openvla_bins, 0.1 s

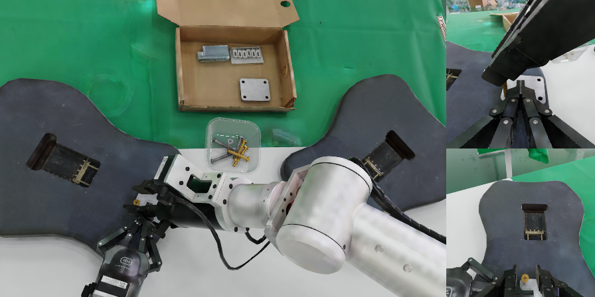R -146 86 788, -70 5 71, 35 -85 40, 29. L -136 113 827, 20 -70 68, 94 32 6, 0. Camera 885, 18 -36 -92

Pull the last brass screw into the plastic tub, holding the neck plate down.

128 128 128 129 129 128 14 128 128 128 128 128 128 0
